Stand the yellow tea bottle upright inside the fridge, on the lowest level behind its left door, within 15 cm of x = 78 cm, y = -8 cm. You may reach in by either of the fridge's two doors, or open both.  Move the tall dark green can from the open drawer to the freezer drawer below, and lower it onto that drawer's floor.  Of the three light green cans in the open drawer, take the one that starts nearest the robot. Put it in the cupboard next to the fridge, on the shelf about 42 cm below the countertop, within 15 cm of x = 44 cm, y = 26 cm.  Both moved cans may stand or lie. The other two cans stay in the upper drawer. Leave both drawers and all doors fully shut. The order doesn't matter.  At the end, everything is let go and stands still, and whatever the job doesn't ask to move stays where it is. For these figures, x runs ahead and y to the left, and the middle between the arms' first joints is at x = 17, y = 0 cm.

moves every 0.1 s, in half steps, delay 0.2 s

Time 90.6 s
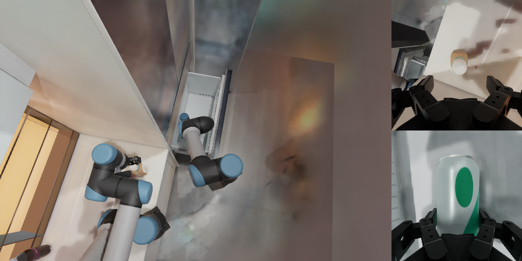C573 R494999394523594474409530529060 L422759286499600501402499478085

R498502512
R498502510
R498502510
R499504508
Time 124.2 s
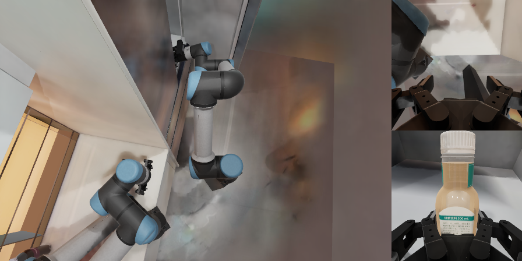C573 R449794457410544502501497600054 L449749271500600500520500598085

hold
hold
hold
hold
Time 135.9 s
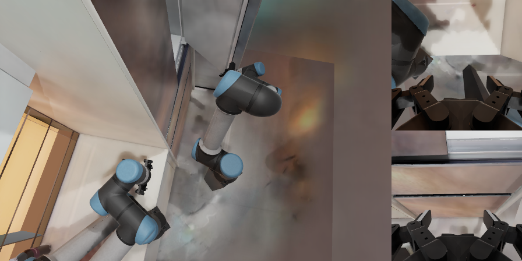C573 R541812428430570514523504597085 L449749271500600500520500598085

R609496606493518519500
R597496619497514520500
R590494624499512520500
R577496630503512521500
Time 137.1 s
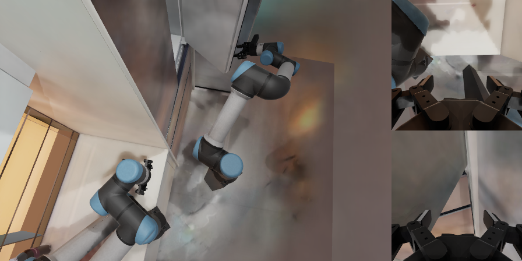C573 R564810486416546530542518589085 L449749271500600500520500598085

R467492466
R459492455
R453492450500504500500
R442492444500506500500
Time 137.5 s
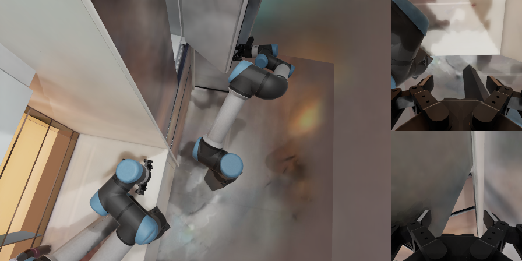C573 R558811481416546529542518589085 L449749271500600500520500598085

R434490443500508500500
R426490444500508500500
R424492443500508500500
R419492449502508500500
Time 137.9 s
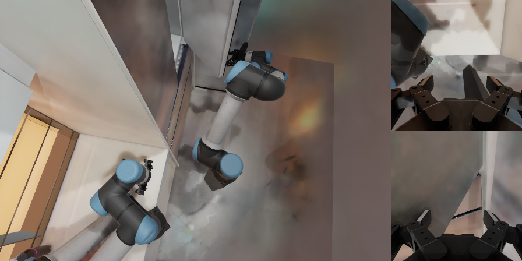C573 R547811471418546532545519587085 L449749271500600500520500598085

R417492450502508500500
R414492456500508500500
R414492458500508500500
R413492464500506500500
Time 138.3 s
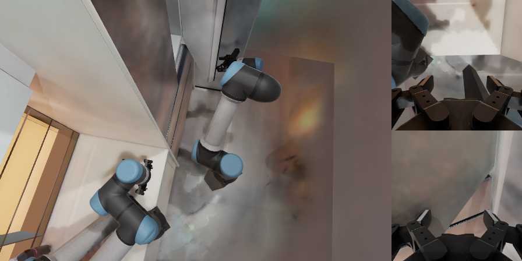C573 R533811462419546537549519585085 L449749271500600500520500598085

R410492467502506500500
R411494474500506500500
R410494478500508500500
R416496482500508500500
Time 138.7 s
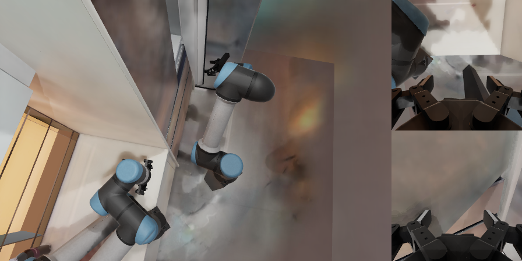C573 R517810456421546540553518583085 L449749271500600500520500598085

R419498485500508500500
R427500490500506500500
R430502493498506500500
R436502494
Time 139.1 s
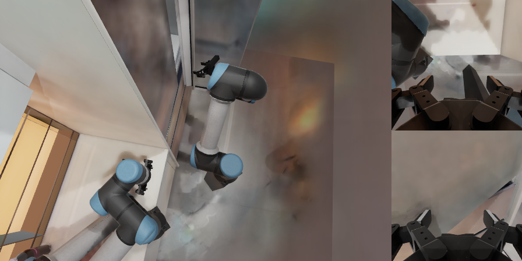C573 R502809453423546545557518580085 L449749271500600500520500598085

R442500497498504500500
R449500500
R455500501500504500500
R463500502
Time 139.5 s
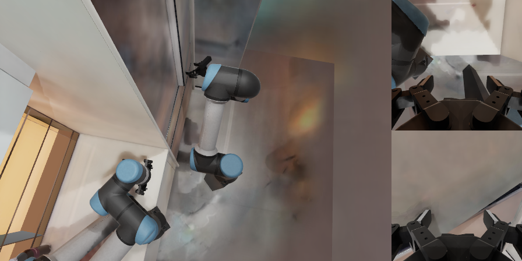C573 R491810452425547546559518578085 L449749271500600500520500598085

R467500501500504500500
R473500502
R477500502
R486500502
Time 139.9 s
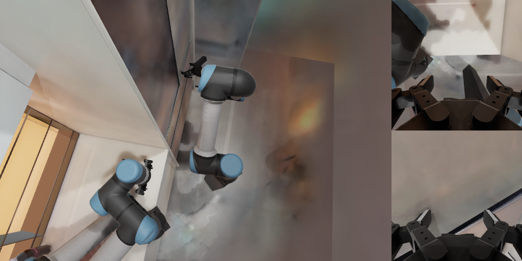C573 R484810453425547548561518577085 L449749271500600500520500598085

R490500500
R496498499
hold
R525482484
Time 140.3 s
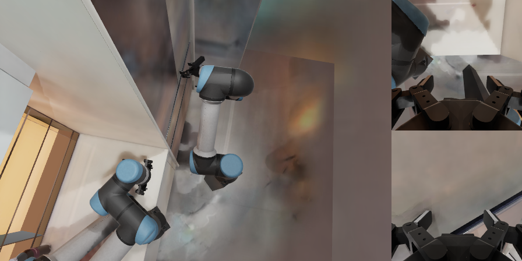C573 R482810453426547548561519577085 L449749271500600500520500598085

R550466465
R570450454
R570450454
R545464471
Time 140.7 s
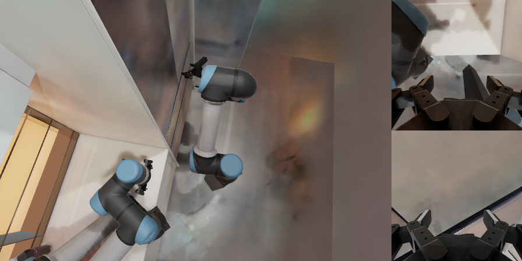C573 R487807449426547548561519577085 L449749271500600500520500598085

R518482487
R500494500
R500496500
R500496500
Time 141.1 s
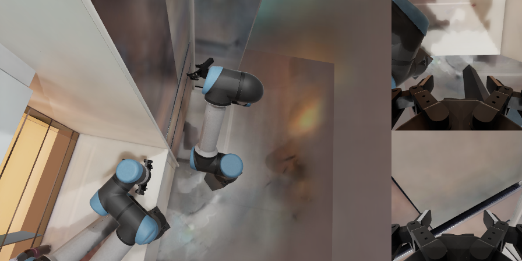C573 R495802445426547548561519577085 L449749271500600500520500598085

R500496500
R500496500
hold
hold
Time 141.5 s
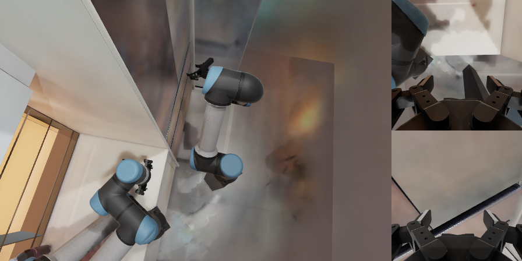C573 R495802445426547548561519577085 L449749271500600500520500598085

hold
hold
hold
hold
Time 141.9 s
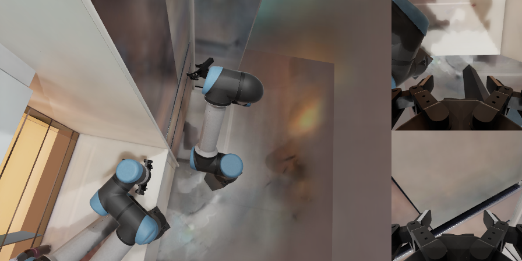C573 R495802445426547548561519577085 L449749271500600500520500598085

hold
hold
hold
hold
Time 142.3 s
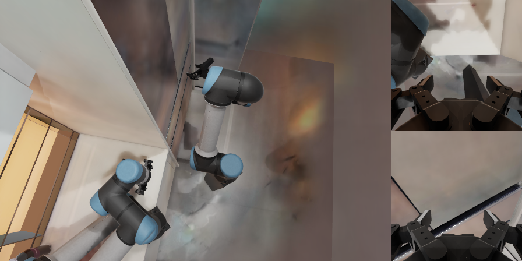C573 R495801445426547548561518577085 L449749271500600500520500598085

done
